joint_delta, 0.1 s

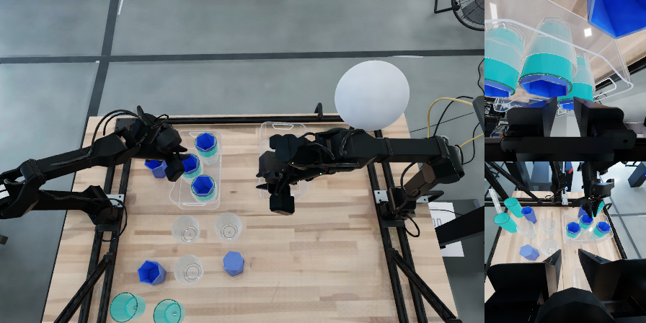R joints 1 96 99 -52 4 1, 6 -25 296, 6 67 -74, 100 -5 4, 26. L joints 39 65 35 -17 12 9, 169 202 138, 27 -65 -71, 91 42 -4, 22. Camera -285 20 1018, 43 0 -90, -1 -100 -1

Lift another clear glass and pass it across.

R500500500500500500501 L504500499500504499501
